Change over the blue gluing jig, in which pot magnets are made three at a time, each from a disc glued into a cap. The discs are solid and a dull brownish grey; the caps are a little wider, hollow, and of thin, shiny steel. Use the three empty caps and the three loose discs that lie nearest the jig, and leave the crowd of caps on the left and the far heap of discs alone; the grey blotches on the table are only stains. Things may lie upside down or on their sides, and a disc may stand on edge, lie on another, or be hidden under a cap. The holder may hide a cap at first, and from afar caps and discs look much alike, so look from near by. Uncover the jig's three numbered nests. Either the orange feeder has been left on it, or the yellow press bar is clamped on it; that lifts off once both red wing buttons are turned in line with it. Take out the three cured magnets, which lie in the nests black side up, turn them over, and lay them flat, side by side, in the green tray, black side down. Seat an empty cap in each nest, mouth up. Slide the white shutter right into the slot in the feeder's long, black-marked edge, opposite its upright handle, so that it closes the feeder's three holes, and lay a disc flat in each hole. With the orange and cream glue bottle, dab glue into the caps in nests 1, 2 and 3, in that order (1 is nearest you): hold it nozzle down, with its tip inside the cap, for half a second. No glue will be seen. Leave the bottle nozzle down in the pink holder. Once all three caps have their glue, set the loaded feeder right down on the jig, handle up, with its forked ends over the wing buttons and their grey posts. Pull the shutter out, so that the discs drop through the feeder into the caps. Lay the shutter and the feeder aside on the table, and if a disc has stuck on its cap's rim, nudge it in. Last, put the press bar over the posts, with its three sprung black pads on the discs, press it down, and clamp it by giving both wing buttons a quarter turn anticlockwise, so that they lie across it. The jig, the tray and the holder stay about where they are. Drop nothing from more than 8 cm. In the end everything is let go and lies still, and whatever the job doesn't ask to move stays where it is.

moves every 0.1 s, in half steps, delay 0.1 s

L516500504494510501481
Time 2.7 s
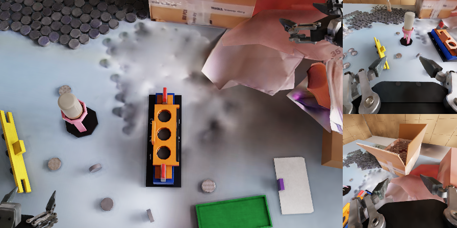C570 R567676374463556574589499545089e652617248 L420716282508558581599501490088e449676140

L531500508487518503481
L555494518478534505486
L577494523471546508495e261394545
L582490528471550509500e203306589
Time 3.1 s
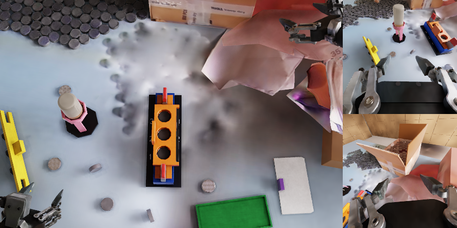C570 R567676374463556574589499545089e652617248 L428716284519568571596501473070e432671146

L588510511463554510500e233284652
L581510515467556510500e305328696
L571510523472552512500
L568510535479550509500
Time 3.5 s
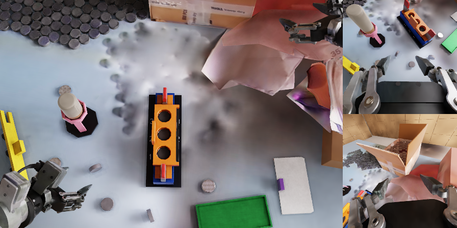C570 R567676374463556574589499545089e652617248 L446716288538582543579495439070e385636175

L566512543484552508500
L561516554490552508500
L561520562496552507500
L561528570503554503500
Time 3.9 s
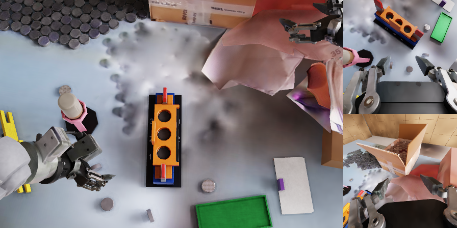C570 R567676374463556574589499545089e652617248 L463718298546588515546491412070e378617222

L559532578508556500500e554458669
L553534579510552500500e562474651
L547534577510548500500
L533524557506534499500
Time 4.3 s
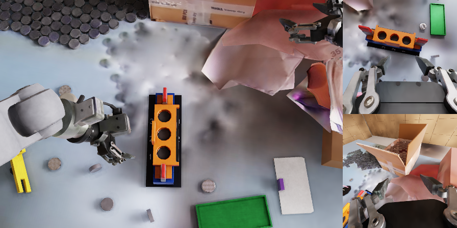C570 R567676374463556574589499545089e652617248 L475723311550587503511497401070e386610250

L519514542506520501500
L507506522504508501500
L502502509
hold
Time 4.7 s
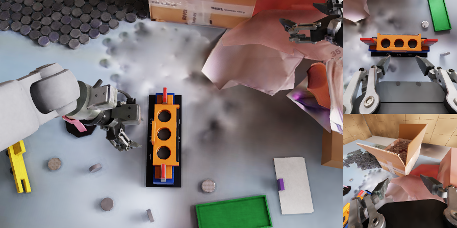C570 R567676374463556574589499545089e652617248 L479726318550587499498500400070e392611261

hold
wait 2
L515512508
L529526515
L534534512
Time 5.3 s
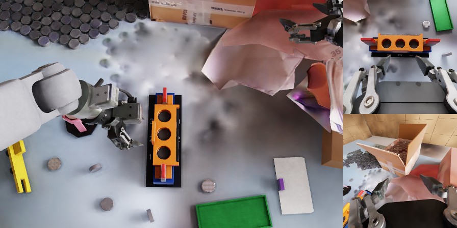C570 R567676374463556574589499545089e652617248 L482728319550587499497500400070e394613264

L530536511
L521532507
L516526502
L506514501
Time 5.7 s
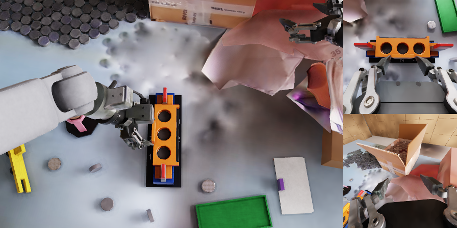C570 R567676374463556574589499545089e652617248 L486734321550587499497500400070e397616269

L502504500
hold
hold
hold
L500500500500502500460
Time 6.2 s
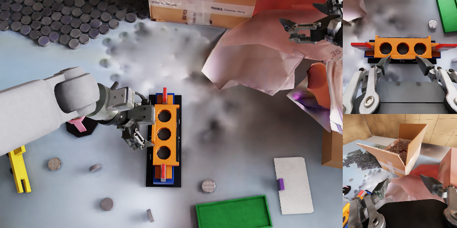C570 R567676374463556574589499545089e652617248 L487735321550587499498500400070e398617270

L500500500500502500460
L500500500500500500460
L500500500500500500460
L500500500500500500460
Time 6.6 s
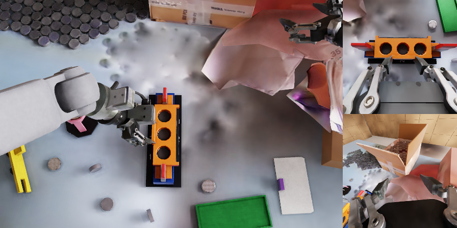C570 R567676374463556574589499545089e652617248 L487735321550587499497500400056e398617270

L500500500500500500460
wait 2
L500492500
L500486500
L500472500
L500462500
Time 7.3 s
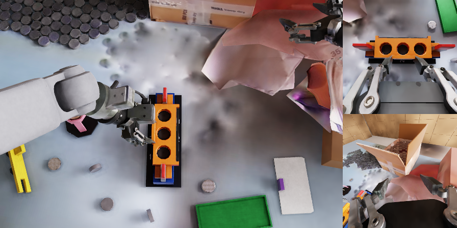C570 R567676374463556574589499545089e652617248 L487733321550587498497500400056e397615269

L500450500
L500442500
L502428500
L504420501
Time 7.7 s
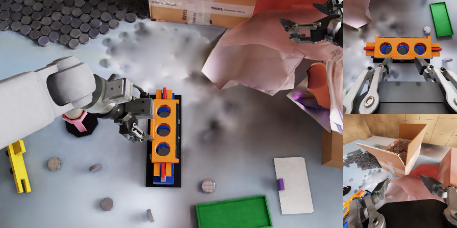C570 R567676374463556574589499545089e652617248 L487722320550587498497499400056e397611268

L550460506
L593504508
L621534501
L624540505
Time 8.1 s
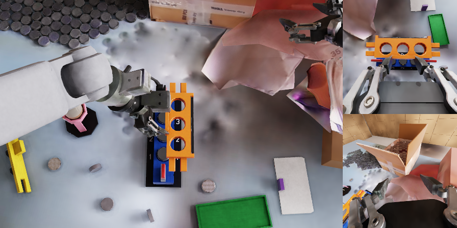C570 R567676374463556574589499545089e652617248 L502720322550587499498500400056e404610274

L626542508
L621544509
L605560509
L589572507
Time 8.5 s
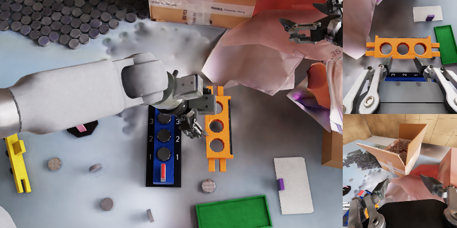C570 R567676374463556574589499545089e652617248 L527729324550587499497501400056e419619287

L547578503
L516576504
L497556505e506544501
L498534500e500532500
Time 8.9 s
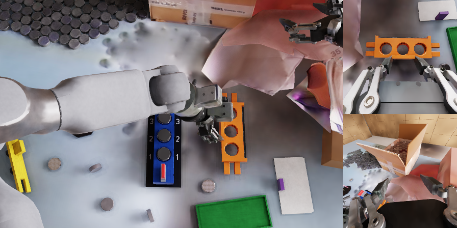C570 R567676374463556574589499545089e652617248 L533744324550587499497500400056e427628292

L502512499
hold
hold
hold
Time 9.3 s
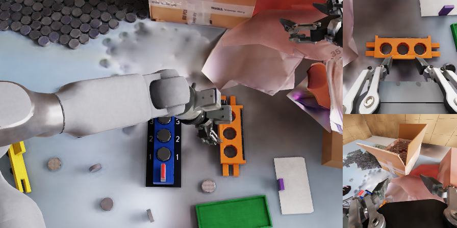C570 R567676374463556574589499545089e652617248 L533745324550587498497500400056e427631292

L500500502500498500514
L500500502500498500514
L500500500500500500512
L499500498498500500505
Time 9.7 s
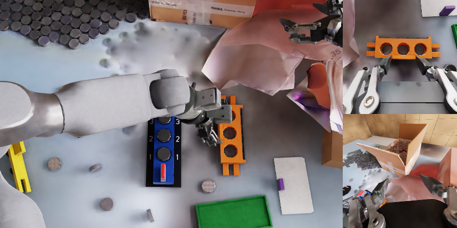C570 R567676374463556574589499545089e652617248 L533745325550587499498500400067e427631291

hold
hold
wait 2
L486478499
L473456500
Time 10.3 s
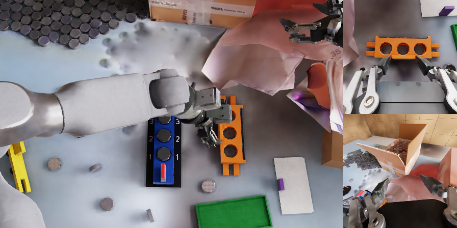C570 R567676374463556574589499545089e652617248 L533745324550586498498499400068e426630291

L464414497503506505500
L462388489504510507500
L455382483506518510500
L443394474504522515500
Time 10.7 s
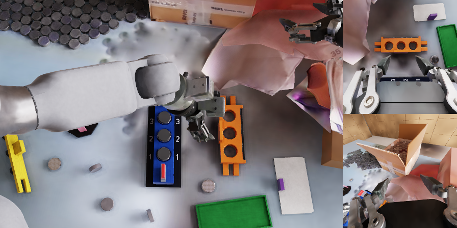C570 R567676374463556574589499545089e652617248 L523725322546589496491500400068e419615286

L418428466507530522500
L399458459510536527500
L389494450508538529500
L387512448508540529500
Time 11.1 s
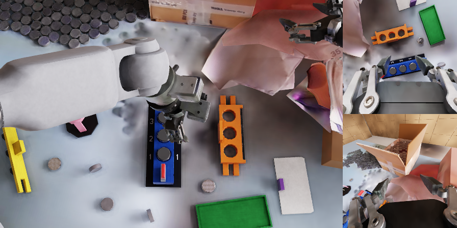C570 R567676374463556574589499545089e652617248 L505714315529596492466503406068e416600281

L413550458505528524500
L443576470503518515500
L470574478498510508500
L485558484497504503500
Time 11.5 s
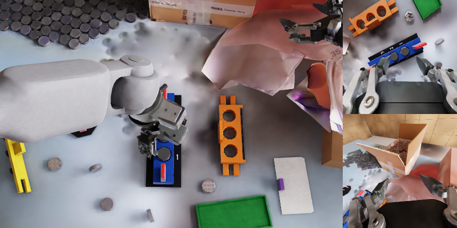C570 R567676374463556574589499545089e652617248 L491726309516598491452500412068e416597280

L497530497
L497510497
hold
hold
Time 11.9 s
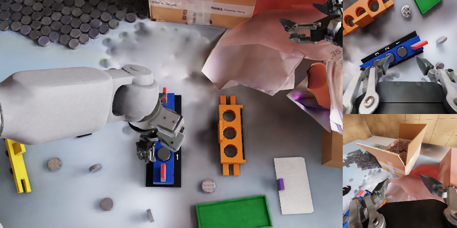C570 R567676374463556574589499545089e652617248 L491730308516598491452499412068e417600281

L500518500502500500484
L504534501502500500484
L503542495498500501488
L503542497
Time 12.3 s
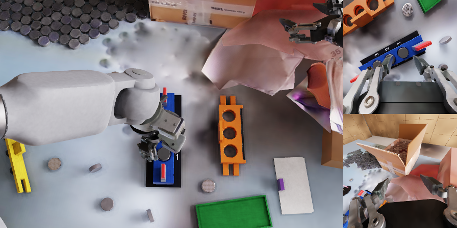C570 R567676374463556574589499545089e652617248 L492735308516598491452500413053e418603283

L500534498e498534510
L501528496e494532507
L502514499
hold
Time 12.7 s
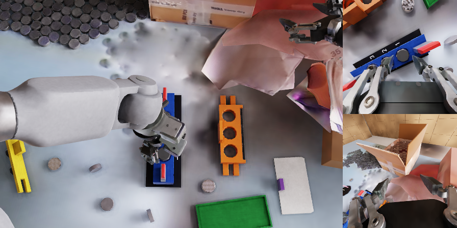C570 R567676374463556574589499545089e652617248 L492740307515598491452499413053e418608284

hold
hold
hold
R491498479509492498465 L500498502502500500460
R483496459519486496465 L500500500502500500460
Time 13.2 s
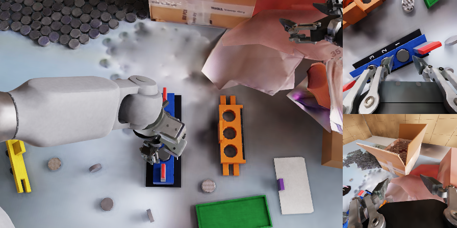C570 R566674374461553576588498547081e651612246 L492740308515598491452500412043e418608285

R474506420529476492474 L500500498500500500460
R464508395537466490491 L500500498500500500468
R461514381540464489500 L500476498500500500468
R461514381539466491500 L500450498500500500468
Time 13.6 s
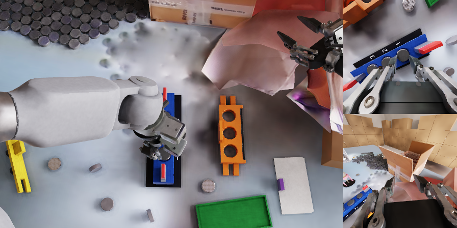C570 R560671360448534578577480560055e648598241 L492740308515599492452500412033e417608284

R463514382537466492500 L508414500495498495490e472470473
R464512386539466493500 L515394497488496489490e465468465
R465508391541466491500 L529398501477492476490
R462506392539466493500 L538410503469488468490
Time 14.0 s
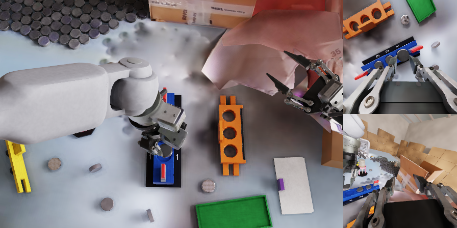C570 R550670336429513569557452567055e647593239 L494723306521596484453496412033e413603279

R464502395540466495500e514536491 L537422507465482465490
R463500398543466494500e516540492 L542428504462482462490
R467498408540470495500 L542432504460482460490
R466494410538470495500 L542434504460482460490
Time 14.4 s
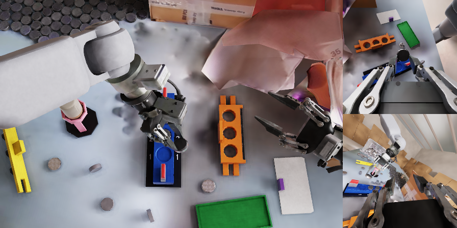C570 R540669310412497547534426559055e649599239 L505704305552576461461480410033e407610277

R476498437528480496500 L542434504458482459490
R486498466517488498500 L545434503458482459490
R494500484506494499500 L543436502458480461490
L543436500457482459490
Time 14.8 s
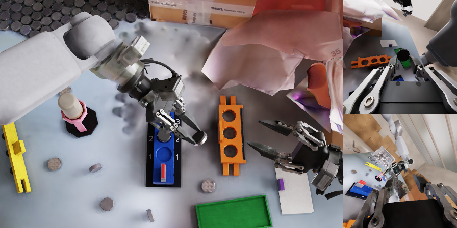C570 R536669301407493536526418551055e650602239 L515689304576543451465464414033e405622277

L542436498457482459490
L542438498456482461490
Re497494512 L540438495458484461490
Re497492512 L540440495460486462490
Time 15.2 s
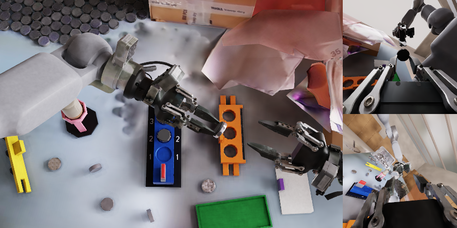C570 R536668301407492536527418551055e650602240 L524674305589502455462449423033e404634276

L529458492472490473490e504526499
L518474492481494483490e505504503
L508490494491498494490
L503500495
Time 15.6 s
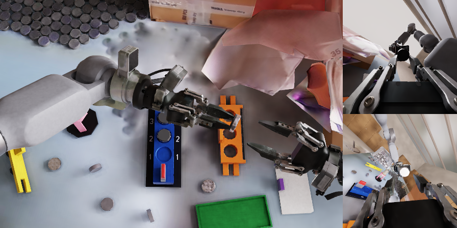C570 R536669300407493536526418551055e650601241 L528667304590483461459443429033e404639276

L501502496
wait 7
R486498507
R472494516
R462488513
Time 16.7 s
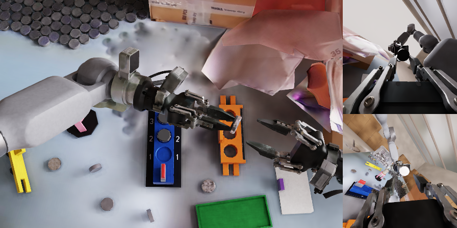C570 R534669302407494537526418551055e650603241 L528668304590483461458443429033e404640276

R460488511
R467490509
R473492508
R485494504
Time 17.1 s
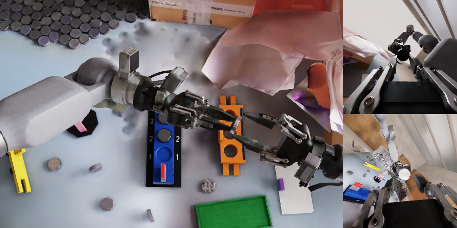C570 R528668305407493536526418551055e651607243 L528668304590483461458443429033e404640276

R492496498
R496498499
hold
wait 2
R498498500500500500460
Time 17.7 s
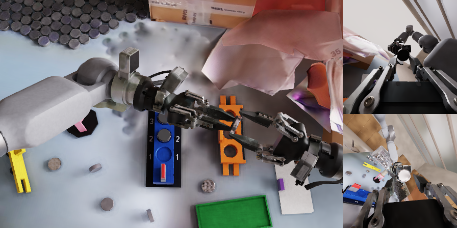C570 R527668305407493536526418551055e651608243 L528668304590483461458443429033e404640276

R498498500500500500460
R498498500500500500460
R500498500500500500467
R500498500500500500467
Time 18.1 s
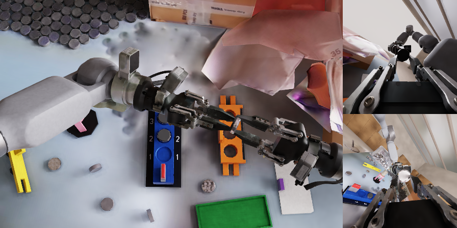C570 R527668305407493536526418551033e651608243 L528668304590483461458443429033e404640276

R500498500500500500467
L500500500500500500520
L500500500500500500520
L500500500502500500517
L500500500502500500507
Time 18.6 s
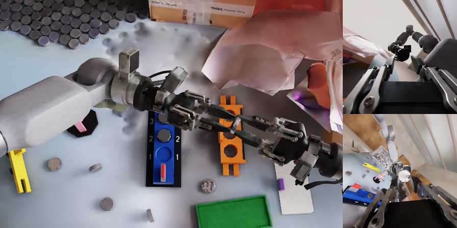C570 R527667305407493536526418551033e651608243 L528668304590483461458443429050e404640276

hold
hold
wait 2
R519498490 L479504509
R535496482502498499490 L458508519
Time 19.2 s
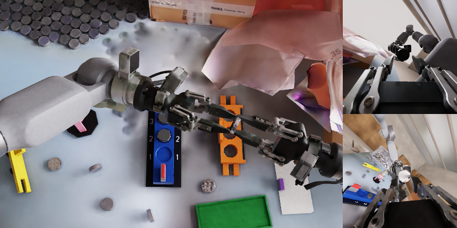C570 R528667304407493536526418551033e651607243 L528668303590483460458443429052e404639276

R535528475511482482490 L448538529510500519500
R525556473518468467490 L450566527522500538500e494440501
R523562481525464463490 L454572528529500548500e494424501
R521562480528460461490 L457578525531502551500
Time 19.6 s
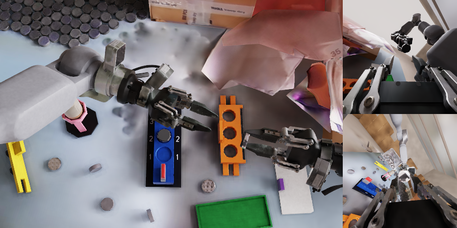C570 R533675297402507516500410544033e650602242 L517680308591509459470446422052e403631275

R519560482528460461490 L458576521531502551500
R515558481527460463490e484472550 L458578519530502553500
R514562475525458463490 L459576515530502553500
R517566473524458461490 L462576513531504551500
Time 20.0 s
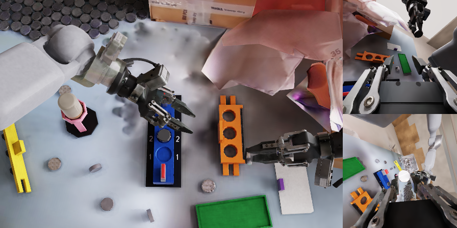C570 R537688291407534490465409519033e648600247 L508697314578552466489458410052e403617275

R517566473524458461490 L462576511531504551500
R515564471523458462490 L460576513530504553500
R514562468523458462490 L459576509529504552500
R512560466525458463490e468470554 L461576509529504550500
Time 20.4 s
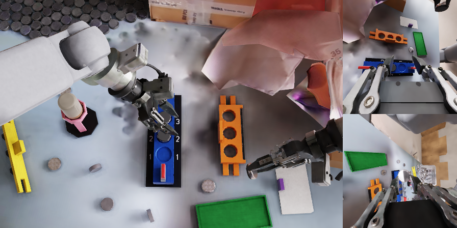C570 R541702286427563474438422489033e643593258 L499714318551584481500478402052e408606276

R510558465525456463490e455460567 L461576507529504550500
R513560464523456462490 L464572506528504548500
R511562464523456462490 L475550500519504533500
R511562462522456462490e381428609 L484534496509502521500
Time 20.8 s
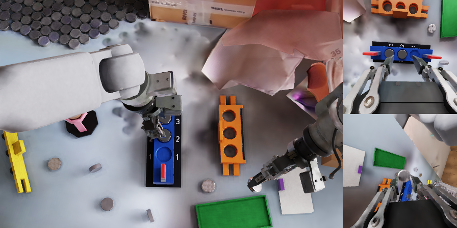C570 R545715281457585471428448455033e631585272 L492728321522598498502498400052e416599280

R512560460522456462490e346424619 L490516500504500509500e536474511
R521564458522454458490 L497506495e532470506
R519564455520454460490 L491500502
R513562454520454462490 L496502501
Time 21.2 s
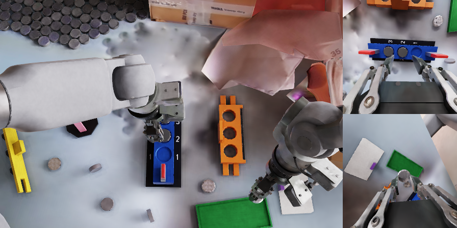C570 R548728276491598480435479427033e603578293 L491730321518598500502500400052e422596282

R512564458519458465490e315542599
R510566459516462469490e328572588 Le516486502
R505558470506478483490 Le518482502
R497548479497492495490 L495498503
